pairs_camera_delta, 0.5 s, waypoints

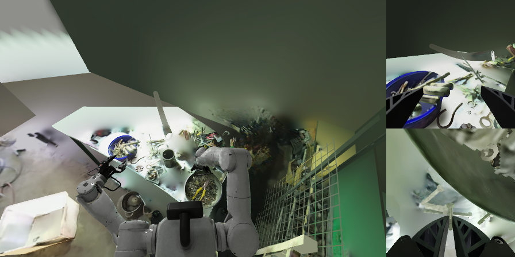R 25 278 1225, -17 45 88, -75 52 -41, 4. L -466 191 1061, 30 -53 79, 95 22 -21, 90. Camera 1147, -1 -64 -77

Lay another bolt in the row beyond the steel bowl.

R: position x=-1 y=-11 z=-15 rotation rx=+0.3 ry=+4.5 rz=+6.2 grip=-4
